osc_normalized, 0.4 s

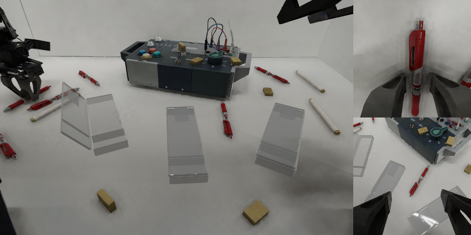R 212 -163 255, 60 41 -69, 49 -87 -9, 68. L 414 426 13, 1 0 -100, -35 -94 0, 27. Camera -104 13 312, 81 0 -59, -1 -100 0

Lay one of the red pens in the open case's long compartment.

[0.000, 0.000, 0.000, 0.000, 0.000, 0.000, -1.00, 0.003, -0.005, -0.002, 0.003, -0.002, -0.002, 1.00]
